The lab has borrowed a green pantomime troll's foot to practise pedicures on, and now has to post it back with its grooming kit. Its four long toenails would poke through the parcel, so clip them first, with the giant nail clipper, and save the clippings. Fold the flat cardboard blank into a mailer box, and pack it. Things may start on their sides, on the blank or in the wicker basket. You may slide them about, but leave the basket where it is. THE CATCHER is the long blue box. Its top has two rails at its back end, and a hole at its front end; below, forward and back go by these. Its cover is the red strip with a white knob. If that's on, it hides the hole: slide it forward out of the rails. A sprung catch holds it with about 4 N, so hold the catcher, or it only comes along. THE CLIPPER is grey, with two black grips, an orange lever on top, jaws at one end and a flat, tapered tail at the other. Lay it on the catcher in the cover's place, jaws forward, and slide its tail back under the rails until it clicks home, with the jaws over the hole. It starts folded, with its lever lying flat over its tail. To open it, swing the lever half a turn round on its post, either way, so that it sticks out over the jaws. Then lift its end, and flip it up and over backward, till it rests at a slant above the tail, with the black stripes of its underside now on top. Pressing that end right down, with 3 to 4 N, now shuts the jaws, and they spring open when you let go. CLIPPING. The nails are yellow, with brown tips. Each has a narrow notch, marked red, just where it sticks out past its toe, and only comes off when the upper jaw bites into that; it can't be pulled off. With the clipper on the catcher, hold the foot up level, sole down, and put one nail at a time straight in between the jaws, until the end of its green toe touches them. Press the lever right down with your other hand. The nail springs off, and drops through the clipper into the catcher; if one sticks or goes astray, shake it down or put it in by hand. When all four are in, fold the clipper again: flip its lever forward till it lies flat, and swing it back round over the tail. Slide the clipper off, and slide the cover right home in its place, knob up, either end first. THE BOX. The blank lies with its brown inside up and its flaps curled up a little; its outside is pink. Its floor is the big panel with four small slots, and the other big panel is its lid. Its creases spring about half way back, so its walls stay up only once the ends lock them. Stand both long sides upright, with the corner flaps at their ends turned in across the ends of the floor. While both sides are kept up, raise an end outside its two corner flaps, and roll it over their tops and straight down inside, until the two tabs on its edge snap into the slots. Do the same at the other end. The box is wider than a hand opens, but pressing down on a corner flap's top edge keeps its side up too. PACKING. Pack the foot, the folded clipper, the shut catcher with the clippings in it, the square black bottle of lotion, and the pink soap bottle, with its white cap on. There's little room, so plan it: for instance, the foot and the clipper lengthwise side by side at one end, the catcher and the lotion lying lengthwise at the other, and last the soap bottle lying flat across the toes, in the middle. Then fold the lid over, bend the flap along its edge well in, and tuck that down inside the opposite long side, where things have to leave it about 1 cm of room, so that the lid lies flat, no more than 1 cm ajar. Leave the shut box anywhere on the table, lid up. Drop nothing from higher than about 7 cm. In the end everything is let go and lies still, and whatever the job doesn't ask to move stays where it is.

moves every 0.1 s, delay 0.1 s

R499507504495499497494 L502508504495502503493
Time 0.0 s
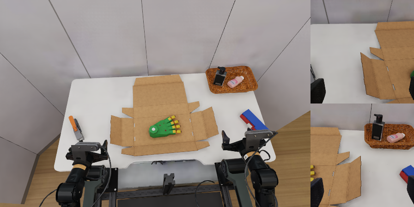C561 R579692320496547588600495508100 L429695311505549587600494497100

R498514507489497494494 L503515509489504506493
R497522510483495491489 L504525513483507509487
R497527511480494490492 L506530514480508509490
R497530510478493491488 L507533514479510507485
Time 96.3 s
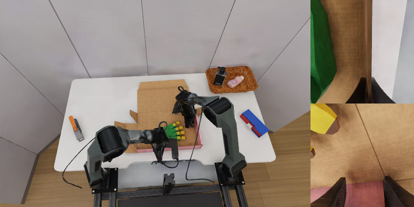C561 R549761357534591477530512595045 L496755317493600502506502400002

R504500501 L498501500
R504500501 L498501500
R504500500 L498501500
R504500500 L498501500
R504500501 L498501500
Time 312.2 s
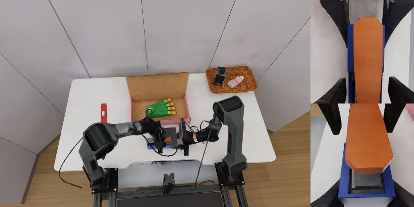C561 R515758327417556499499500600045 L504747326525597501505499400051

L507482499500501500507
L515482498500501499500
L523487493500502498500
L528492489501502498500
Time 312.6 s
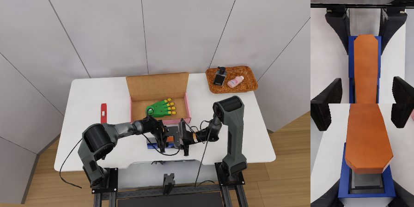C561 R515758327417556499499500600045 L508743326527596501505500400059

L520497479
L511500470500501500500
L500500466500501499500
L492499464501501498500
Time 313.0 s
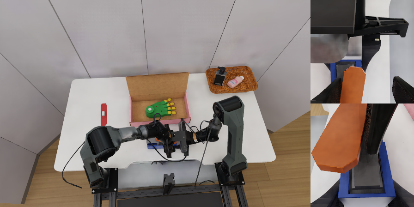C561 R515758327417556499498500600045 L515742318529596500504499400059

L484498466501500497500
L479498468501500497500
L472498474501500496500
L468498477501500496500
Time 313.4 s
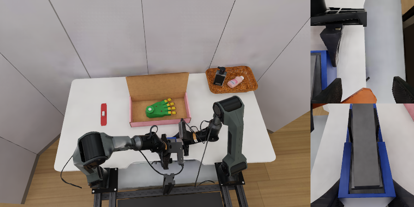C561 R515758327417556499498500600045 L510742305533595501503500400059

L463498484500499496500
L462498489500499496500
L460498498500500496500
L460498504501501496500
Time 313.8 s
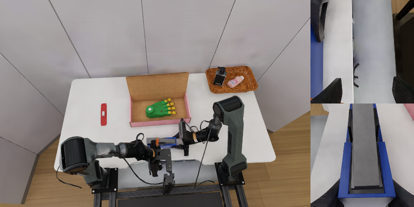C561 R515758327417556499498500600045 L499741299537593501504500400059

L461499513501501496500
L462499518501501496500
L467499525500501496500
L470499527500502497500
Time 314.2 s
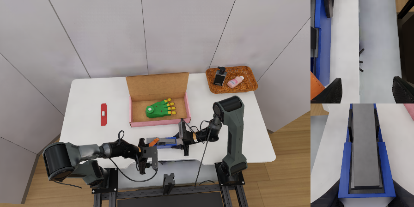C561 R515758327417556499498500600045 L486741303543590503505501400059

L478499524499503497500
L483500520498503498500
L490500510498503498500
L495501501498503500500
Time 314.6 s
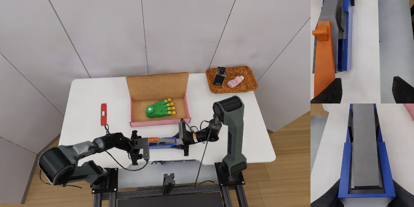C561 R515758327417556499498500600045 L479740313546589505505503400059

L496500498493496499492
L493501498489488498492
L491501498486483497487
L490502497484482497490
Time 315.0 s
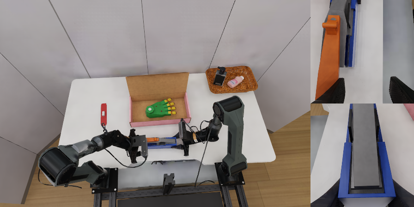C561 R515758327417556499498500600045 L477740314548588504512498401050

L490501496484482497487
L491501496484481497491
L491501495483481497487
L491500496484481496491
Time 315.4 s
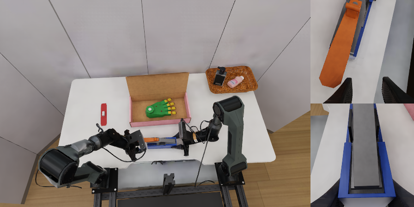C561 R515758327417556499498500600045 L474741315550587503534484407032

L492500496484481496488
L492500496484482496492
L493500497484482495488
L494501497483482495492
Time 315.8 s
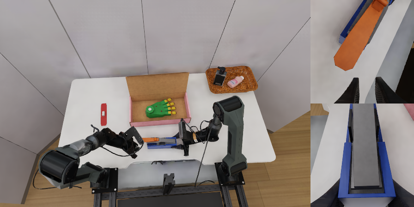C561 R515758327417556499498500600045 L471741316553585503553470421017

L495501498483482494492
L496501499483482494495
L497501499483483493493
L498502500483484493500
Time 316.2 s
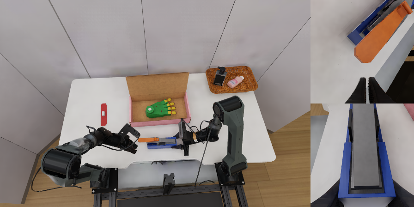C561 R515758327417556499498500600045 L468742318556582503567456440002

L500502500483485493500
L501501501483485492500
L502501503483485491500
L504501505484485490500
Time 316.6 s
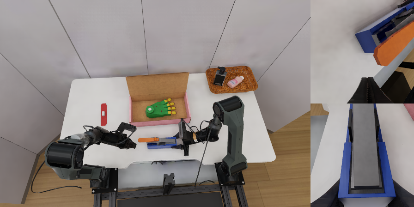C561 R515758327417556499498500600045 L467743320561579502574444462000

L505500507485486490500
L505499507487488491500
L505498507489490492500
L505497507489491492500
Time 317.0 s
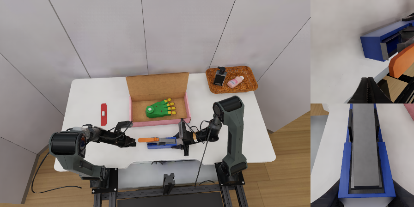C561 R515758327417556499498500600045 L467745322566575501574435484000

L505497507489490491500
L504497507489490491500
L504496505493494493500
L505495503496497494500
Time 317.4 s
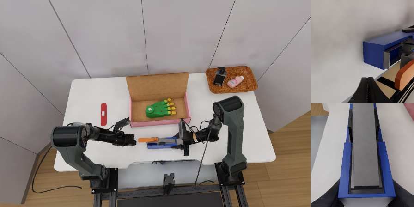C561 R515758327417556499498500600045 L467746325570571501571430501000

L504494501498500495500
L504494500499501496500
L504494499499501496500
L504494499499501496500
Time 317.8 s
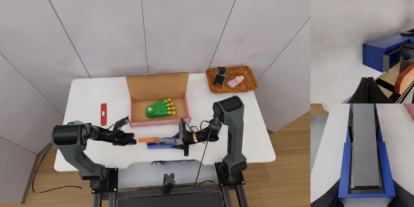C561 R515758327417556499498500600045 L467747325571571502571429503000

L504494499499501496500
L504494499499501496500
L504494499499501496500
L503496499500501497500
L502498499
hold
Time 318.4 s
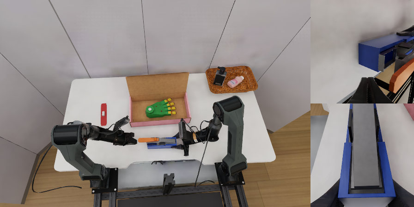C561 R515758327417556499498500600045 L468745325573569501569427504000

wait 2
L508500499
L515500498
L521490499
L523482500
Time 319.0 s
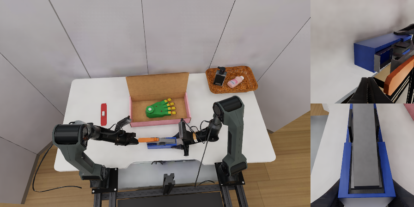C561 R515758327417556499498500600045 L471745325574568500568426503000

L520474502500499502500
L519469503500499503500
L517468501500500504500
L515468500500500505500
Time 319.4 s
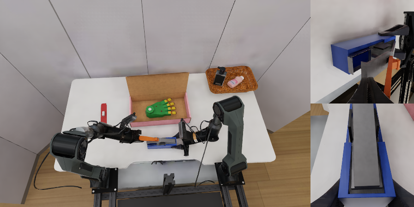C561 R515758327417556499498500600045 L478736325573568500568427503000

L518470501501499505500
L520471502501499505500
L524474503501499505500
L526476504502499505500
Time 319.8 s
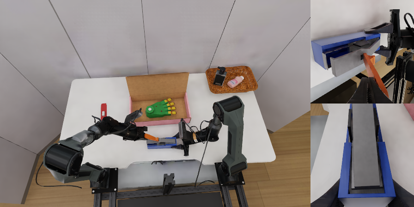C561 R515758327417556499498500600045 L485726325570571498571430503000

L529481504502498504500
L532483505503498504500
L534490506503498504500
L533498507502497504500
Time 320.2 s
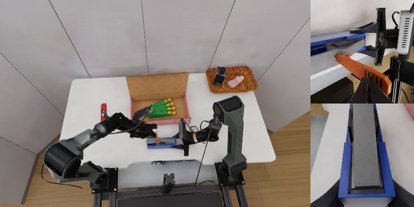C561 R515758327417556499498500600045 L495720325567574497574433503000

L522501507502497503500
L519504508503497503500
L519505507503498502500
L519506507503498502500
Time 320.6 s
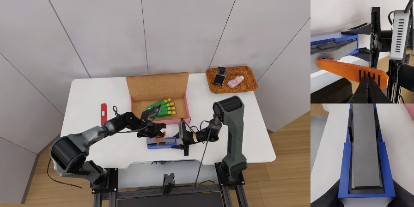C561 R515758327417556499498500600045 L503721325564577497577436504000

L516505507503498502500
L512502507504498501500
L510502507504499501500
L509502507504499501500
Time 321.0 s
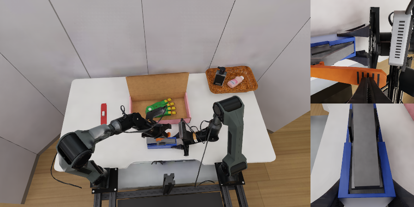C561 R515758327417556499498500600045 L508723325562579497579438504000

L509503507503499502500
L509503507503498502500
L510503507503498501500
L508501506503498501500
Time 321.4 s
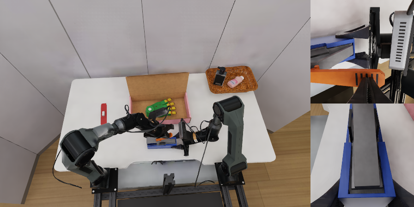C561 R515758327417556499498500600045 L510725326560580496580440504000

L505499507504499500500
L503498507504499500500
L503498506504499499500
L503498506504499499500
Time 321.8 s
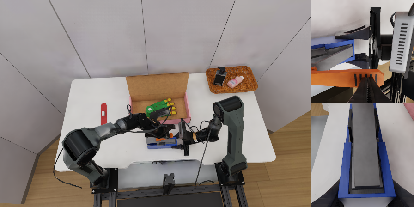C561 R515758327417556499498500600045 L511726326559581497581441504000

L503498506504499499500
L502498506503499499500
L502498506503499499500
L502498505503499499500
L502498505503499499500
L502498506503499499500
L502498506503499499500
L502498505503499499500
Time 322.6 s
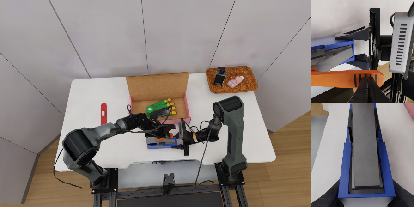C561 R515758327417556499498500600045 L511726326559581497581441504000

L502498505503498499500
L502498506503498499500
L502498506503498499500
L502498505503499499500
L502498505503499499500
L502498505503499499500
L502498505503498499500
L502498505502498499500
L502498504
L501498503
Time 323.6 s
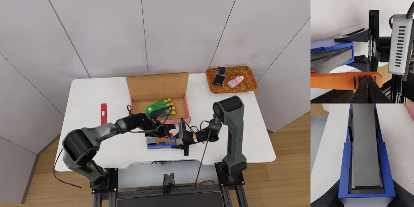C561 R515758327417556499498500600045 L511726327559581498581441503000

L501498503
L501498503
L501498503
R500500500500500500522 L497490503
R500500500500500500522 L492482503
R500499500500500501518 L485471503502499500500
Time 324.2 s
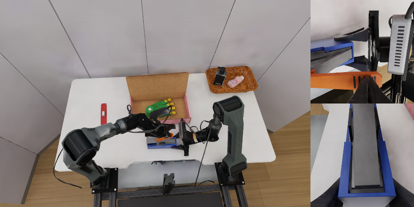C561 R516759326418558499498500600056 L511725327559581499581441503000

R497494502501500503500 L480464503
R496493502501500504500 L483472502
R503487503501500504500 L483485511504498506514
R510480502501500504500 L481495521507495511510
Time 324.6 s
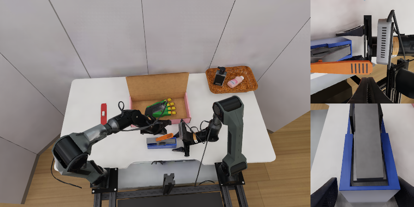C561 R517760326419559498498501600066 L506716328559581501581441504002

R518469503501501504500 L482504528509493514516
R523463502501501503500 L483510530509492515509
R522465499501501503500 L487512527508493513505
R518464503501504503509 L488514526508493513511
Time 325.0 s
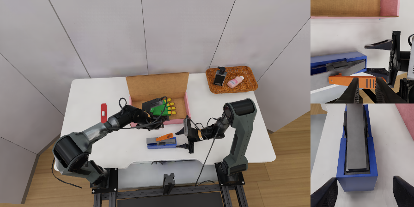C561 R523752329418558501501499600066 L500717336546588511588453506019

R515461507502507504509 L489514528509493513511
R512461509501508504500 L491513528509493512505
R514464513502511504506 L490515533511492514512
R516466517502514505505 L489516536512492516512
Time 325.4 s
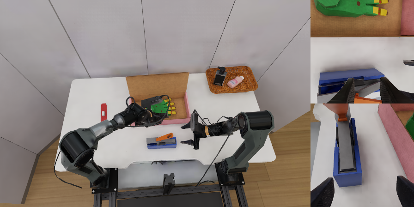C561 R528741333418557510510497599075 L496722344530593521594467510033

R512476512502510504500 L492511528510494511506
R514481515502512505500 L491511528510494512511
R517483520504515505500 L489513531510493514511
R513485516504512505500 L491511525508494512505
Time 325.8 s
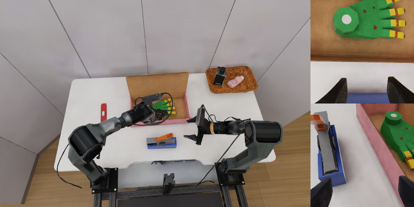C561 R534735340420556524526496596079 L492727353514594532597480515049

R515487521504514506500 L488513527509493513512
R519489526505517506500 L486514531510492515512
R514490520505513505500 L489510524508494512505
R515491522505515506500 L490508521508494511507
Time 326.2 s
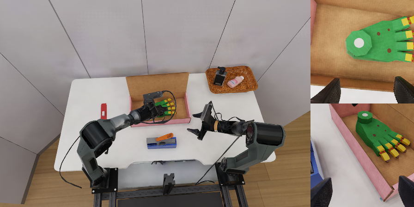C561 R541733348425553540543493590079 L489733362498591541598493521063

R518493526506517506500 L491507520507495511507
R514493521505514505500 L493504515506496508500
R516491524506515505505 L495501509504498505500
R519491527507518506505 L497498504502499502500
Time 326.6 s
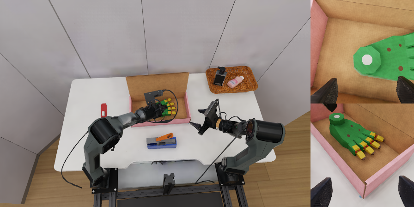C561 R547734356433550554559492580080 L487736368487588545597501525069

R515492521506514505500 L499498502
R517491524507515505500 L499498502
R520491529507518505500 L498498502
R516490524507514504500 L498498502
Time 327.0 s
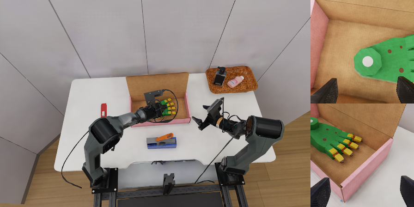C561 R553734364443547567573492568083 L486736368487588546597501526069

R519489527508516504500 L498498502
R520488531509517504500 L498498501
R515487527509513503500 L498498501
R519486530509516503500 L499498501
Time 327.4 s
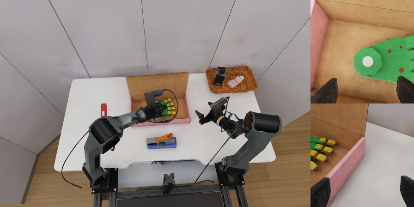C561 R560735372457545578585493551083 L486736368487588546597501526069

R522486534510518503500 L499498502
R517487527509514503500 L499498502
R520486530510516503505 L499499501
R522486533510518502505 L498499501
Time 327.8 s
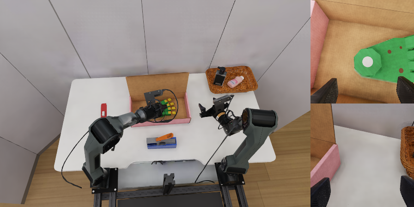C561 R566735380471542586594494534084 L486736368487588546597501526069

R517486527509514501500 L498499501
R521485529510516501500 L498499501
R524485533510518502500 L499499501
R518485527509514501500 L498499501
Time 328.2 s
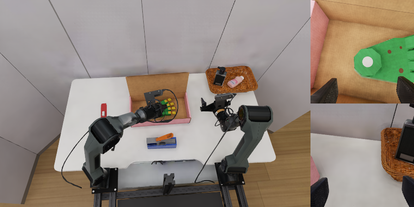C561 R572736388487539591598494517088 L486735368486588546597501526069

R522485529510516501500
R523486530509518501500
R519486526509515500500
R519486523508514500500
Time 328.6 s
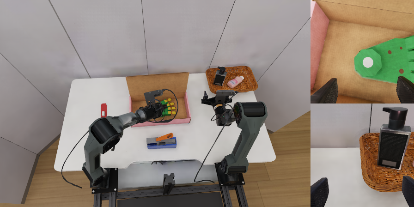C561 R579735397504535594600496497088 L486735368486588546597502526069

R517487521508512499500
R515487521507512499500
R514488519507511499500
R510488514506507499500
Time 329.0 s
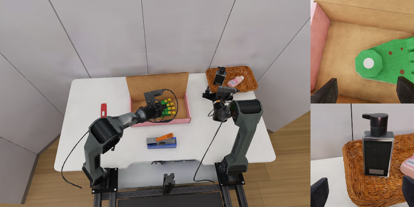C561 R584735403517532593598498482088 L486735368486587547597502526069

R508489511505506499500
R506489510505505499500
R506489511505505498500
R507489510504505498500
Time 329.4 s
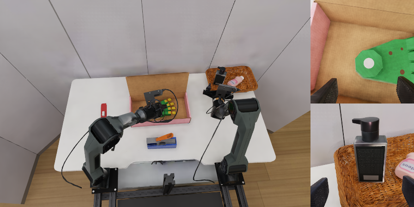C561 R587735406524530592597499475088 L486735368486587547597502526069

R507489510504504498500
R506489510504504499500
R504490508504503499500
R502490506504501498500
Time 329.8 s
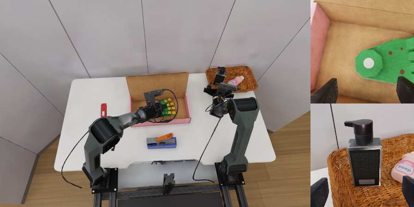C561 R589735408529530591595500470088 L486735368486587547597502526069

R500489504504500498500
R500489504504500498500
R500488504504500497500
R500488504504500497500
R500488504504500498500
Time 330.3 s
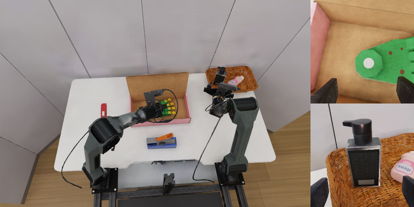C561 R589735409529530591595500469088 L486735368486587547597502526069

R500488504504500498500
R500488504504500498500
R500488504504500498500
R500488504505500498500
R500488504504499498500
R500489504504500498500
R501489503504500498500
R501489503504500498500
R501490503504500498500
R501489503504500498500
R501489503504500498500
R501490503504500498500
R501490503504500498500
R501489503504500498500
R501489503504500498500
R501490503504500498500
R501489503504500498500
R501489503504500498500
R504491511503501497500 L501506503
R507492519502501497500 L501511506
R511495529499502496500 L501520511500499500500
